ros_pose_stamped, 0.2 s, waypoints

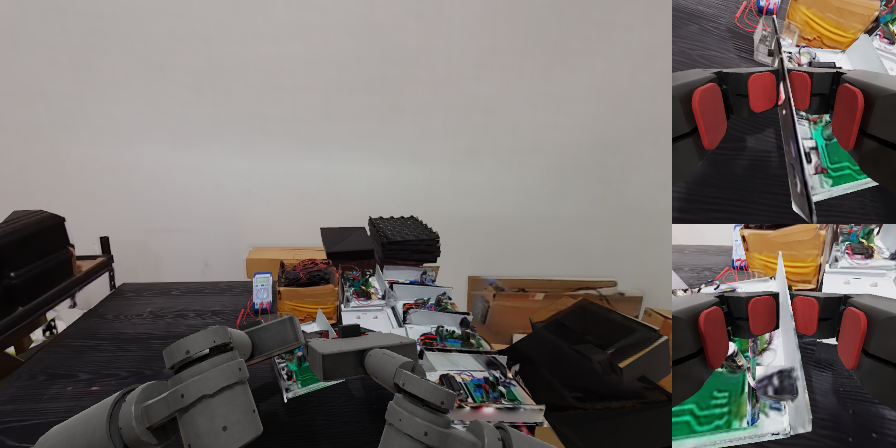R 798 17 114, 84 28 -46, 28 -96 -5, 2. L 742 147 119, 79 2 -61, 20 -95 23, 2. Base. Camera 116 1 606, 96 1 -28, 2 -100 3
right_pose: {position: {x: 0.7982, y: 0.0171, z: 0.1144}, orientation: {x: -0.847, y: -0.110, z: -0.511, w: 0.097}}
right_gripper: {position: 0.0020}
left_pose: {position: {x: 0.7418, y: 0.1473, z: 0.1187}, orientation: {x: 0.886, y: 0.144, z: 0.436, w: 0.061}}
left_gripper: {position: 0.0022}
base: {forward: 0.0000, left: 0.0000, turn_left: 0.000}

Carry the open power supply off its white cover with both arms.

right_pose: {position: {x: 0.7928, y: 0.0328, z: 0.1029}, orientation: {x: -0.847, y: -0.110, z: -0.511, w: 0.097}}
right_gripper: {position: 0.0000}
left_pose: {position: {x: 0.7317, y: 0.1608, z: 0.1082}, orientation: {x: 0.886, y: 0.144, z: 0.436, w: 0.061}}
left_gripper: {position: 0.0006}
base: {forward: -0.0001, left: 0.0001, turn_left: 0.001}
